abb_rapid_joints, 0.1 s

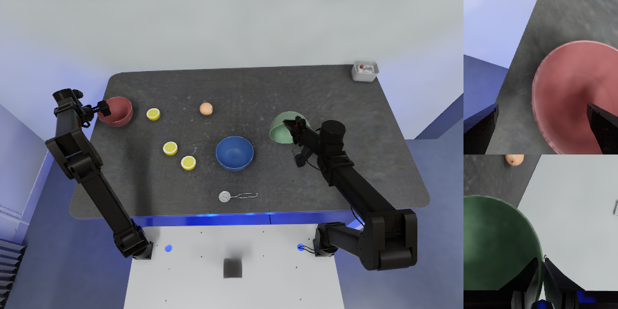R joints 5 66 35 17 -29 -114, 361 -189 235, 79 56 -24, 4 35 94, 4. L joints 32 129 108 -27 16 4, 532 565 98, 66 9 -75, 29 -94 15, 79. Camera -163 -17 920, 51 2 -86, -1 -100 -2
T_ROB_R: MoveAbsJ [5.1,66.4,34.8,16.9,-29.3,-113.8], vmax, fine, tool0;
T_ROB_R: g_MoveTo 4.5;
T_ROB_L: MoveAbsJ [31.5,129.5,108.2,-27.4,16.3,4.2], vmax, fine, tool0;
T_ROB_L: g_MoveTo 78.9;

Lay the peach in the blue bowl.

T_ROB_R: g_MoveTo 0.0;
T_ROB_L: MoveAbsJ [27.6,121.5,99.8,-26.4,14.5,5.1], vmax, fine, tool0;
T_ROB_L: g_MoveTo 80.0;
